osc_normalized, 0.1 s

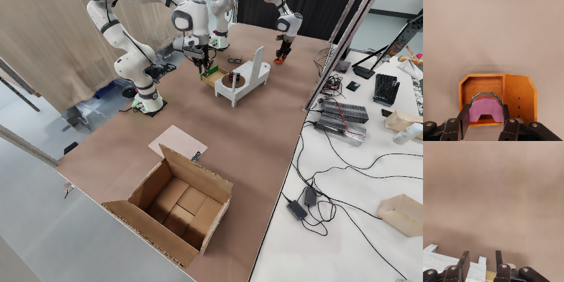R 322 -325 273, 0 0 -100, -100 -1 0, 36. L 625 500 44, -9 9 -99, 66 75 1, 41. Camera 853 -1111 864, -31 50 -81, 86 51 -2

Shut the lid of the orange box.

[0.000, 0.000, 0.000, 0.000, 0.000, 0.000, 0.19, -0.004, -0.003, -0.006, 0.000, 0.000, 0.000, -0.28]
